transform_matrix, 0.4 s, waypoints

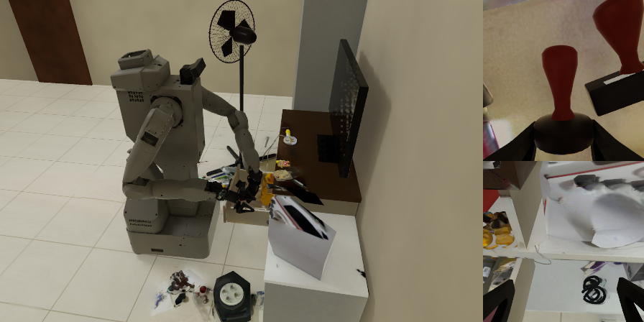R 448 -257 536, 94 -2 -35, -2 -100 1, 89. L 410 13 331, -17 8 -98, 31 95 2, 43. Camera 520 -1475 1641, -9 82 -56, 99 11 0
right matrix: 0.347 -0.020 0.938 0.448 0.004 -1.000 -0.023 -0.257 0.938 0.012 -0.347 0.536; gripper: 0.089
left matrix: -0.935 0.309 -0.172 0.410 0.300 0.951 0.076 0.013 0.187 0.020 -0.982 0.331; gripper: 0.043

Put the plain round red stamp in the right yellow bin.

left matrix: -0.967 0.253 -0.011 0.436 0.252 0.967 0.044 0.021 0.022 0.040 -0.999 0.381; gripper: 0.000
